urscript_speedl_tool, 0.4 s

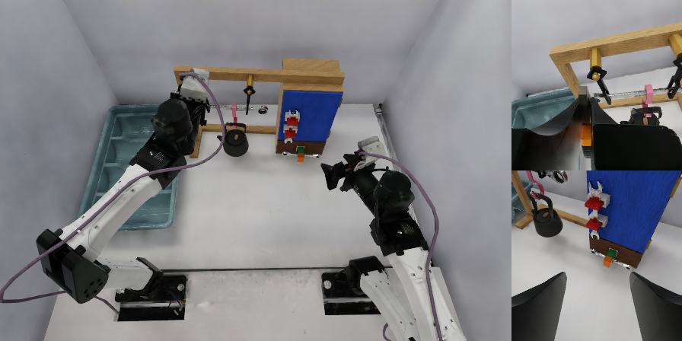R 221 643 433, -42 10 90, 91 -2 42, 68. L -153 540 562, 4 1 100, 97 22 -4, 10. Camera 942, 1 85 53, 100 -1 0

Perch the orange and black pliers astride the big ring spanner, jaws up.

speedl(in_tool([0.000, 0.001, 0.001, 0.00, 0.00, 0.00]), a=5) # right
rq_move(66) # right
speedl(in_tool([0.043, 0.039, 0.091, 0.06, 0.00, -0.24]), a=5) # left
rq_move(255) # left
